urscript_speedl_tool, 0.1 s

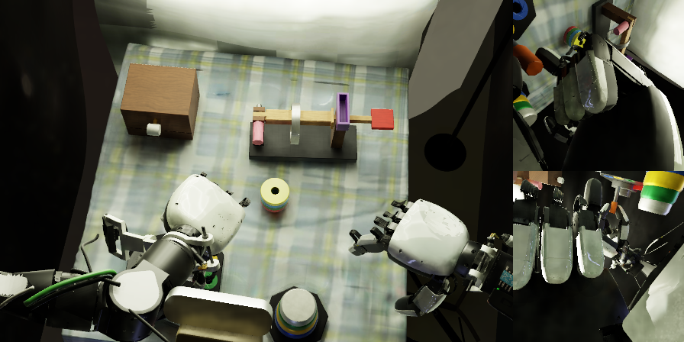R 179 955 294, -68 65 -33, 61 25 -75, 80, tips 40 125 69, 41 18 77, 27 75 4, 41 71 -10, 53 70 -27. L -78 915 319, 6 100 -3, 45 0 89, 17, tips 20 -92 80, 19 -48 81, 19 -74 17, 37 -73 8, 51 -74 -6. Camera 1016, 0 90 43, 100 0 0

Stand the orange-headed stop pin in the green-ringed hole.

speedl(in_tool([0.000, 0.000, 0.000, 0.00, 0.00, 0.00]), a=5) # right
rq_move(45) # right
set_thumb([0.000, 0.000, 0.000]) # right
set_index([0.000, 0.000, 0.000]) # right
set_middle([0.000, 0.000, 0.000]) # right
set_ring([0.000, 0.000, 0.000]) # right
set_little([0.000, 0.000, 0.000]) # right
speedl(in_tool([-0.024, -0.022, -0.001, 0.02, -0.01, 0.03]), a=5) # left
rq_move(255) # left
set_thumb([0.000, 0.000, 0.000]) # left
set_index([0.000, 0.000, 0.000]) # left
set_middle([0.000, 0.000, 0.000]) # left
set_ring([0.000, 0.000, 0.000]) # left
set_little([0.000, 0.000, 0.000]) # left
